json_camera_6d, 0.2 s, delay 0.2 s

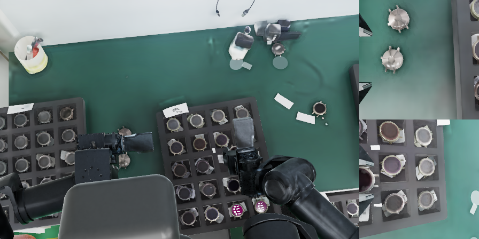R 162 93 1193, -4 -19 98, 99 -10 2, 39. L -192 109 1192, 1 26 97, 12 96 -26, 64. Camera 1245, 0 -27 -96
{"right": {"position": [0.162, 0.093, 1.193], "rotation": [-0.098, -0.977, -0.189, 0.994, -0.104, 0.019], "gripper": 0.039}, "left": {"position": [-0.192, 0.109, 1.192], "rotation": [0.993, -0.113, 0.025, 0.115, 0.959, -0.259], "gripper": 0.064}}

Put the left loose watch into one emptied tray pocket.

{"right": {"position": [0.150, 0.107, 1.200], "rotation": [-0.122, -0.975, -0.185, 0.991, -0.130, 0.036], "gripper": 0.028}, "left": {"position": [-0.192, 0.109, 1.192], "rotation": [0.993, -0.112, 0.026, 0.115, 0.959, -0.259], "gripper": 0.065}}
